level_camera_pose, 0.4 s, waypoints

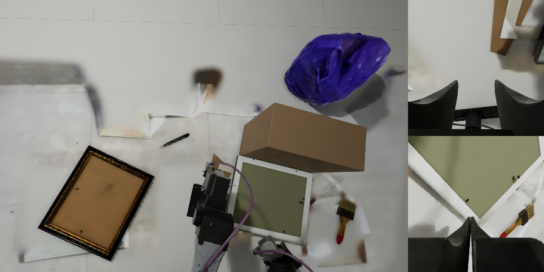R 375 741 -234, 14 79 59, 63 -53 57, 0. L 83 728 -104, 1 99 13, 98 2 -21, 46. Camera 893, 13 97 19, 99 -13 0
R594685191514579559563447557000 L521682224501599513598502479046

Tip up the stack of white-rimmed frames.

R581705184521561577518421558000 L541701236499600499595501470046
